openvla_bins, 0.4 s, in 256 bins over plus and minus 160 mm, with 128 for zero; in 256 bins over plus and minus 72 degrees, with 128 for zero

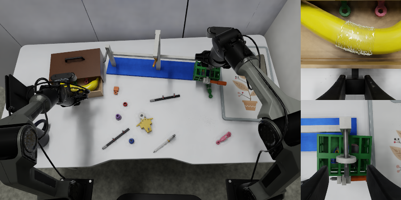R 227 -135 770, 9 3 100, 99 9 -10, 45. L -311 1 883, 1 9 100, 99 -12 0, 22. Camera 844, -4 -40 -92

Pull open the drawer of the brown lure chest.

128 128 128 128 128 128 118 132 159 114 128 128 128 0
